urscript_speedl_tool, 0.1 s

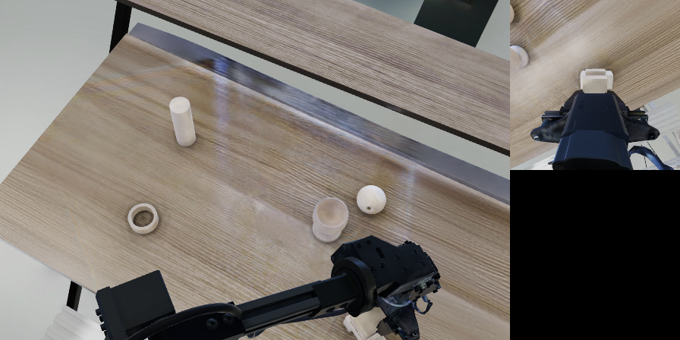R 147 701 190, 0 100 -1, 50 0 -86, 29. Camera 810, 0 88 48, 100 0 0

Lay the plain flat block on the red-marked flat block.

speedl(in_tool([0.000, 0.003, 0.034, 0.00, 0.00, 0.00]), a=5)
rq_move(171)
